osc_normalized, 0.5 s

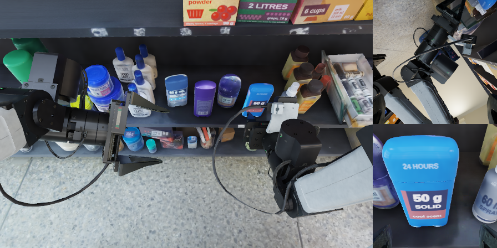R 385 -197 65, 94 -1 -34, -1 -100 0, 77. L 256 55 193, 7 -93 -37, 82 -16 55, 89. Camera 54 4 554, 53 0 -85, 0 -100 0

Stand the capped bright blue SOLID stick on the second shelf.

[-0.186, -0.068, 0.159, -0.003, 0.008, 0.004, -0.56, 0.000, 0.000, 0.000, 0.000, 0.000, 0.000, -0.81]
